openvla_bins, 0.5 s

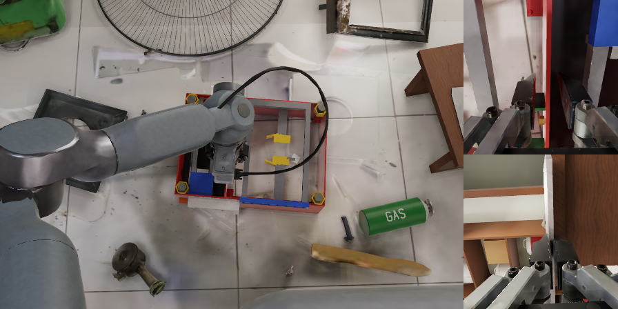R 581 54 1041, -11 -95 30, 0 30 95, 4. L -10 20 1166, 0 29 96, -100 -7 2, 21. Camera 1183, 0 -30 -96

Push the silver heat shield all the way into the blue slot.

128 128 128 128 128 128 0 128 129 129 128 128 128 0
